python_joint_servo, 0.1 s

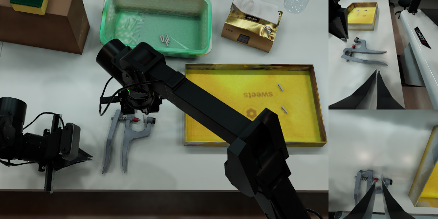R joints 46 138 123 -71 4 41, 344 44 47, 10 2 -99, 8 -100 -2, 13. L joints 0 91 39 -37 56 92, 229 161 40, -1 -83 -56, -100 2 -1, 0. Camera 3 3 850, 39 -2 -92, 0 -100 2
right.servo_j([0.800, 2.415, 2.147, -1.244, 0.068, 0.723])
right.gripper.move(0.013)
left.servo_j([0.007, 1.595, 0.683, -0.640, 0.969, 1.613])
left.gripper.move(0.000)

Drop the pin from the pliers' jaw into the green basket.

right.servo_j([0.798, 2.414, 2.145, -1.259, 0.079, 0.722])
right.gripper.move(0.012)
